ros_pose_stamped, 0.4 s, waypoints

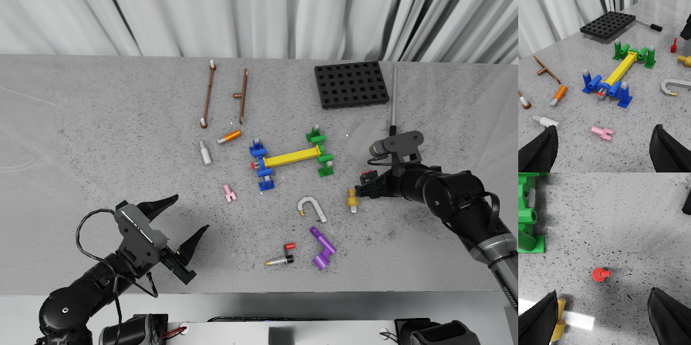R 323 -203 76, 48 14 -87, 28 -96 0, 63. L 205 179 171, 72 -59 -35, -67 -73 -13, 68. Camera 61 52 740, 37 0 -93, 2 -100 0
right_pose: {position: {x: 0.3227, y: -0.2033, z: 0.0759}, orientation: {x: -0.956, y: -0.138, z: -0.257, w: 0.038}}
right_gripper: {position: 0.0633}
left_pose: {position: {x: 0.2046, y: 0.1788, z: 0.1709}, orientation: {x: 0.752, y: -0.332, z: 0.549, w: 0.153}}
left_gripper: {position: 0.0678}

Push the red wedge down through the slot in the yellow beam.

right_pose: {position: {x: 0.3224, y: -0.2036, z: 0.0758}, orientation: {x: -0.956, y: -0.138, z: -0.256, w: 0.038}}
right_gripper: {position: 0.0621}
left_pose: {position: {x: 0.2123, y: 0.1769, z: 0.1614}, orientation: {x: 0.765, y: -0.316, z: 0.529, w: 0.188}}
left_gripper: {position: 0.0682}
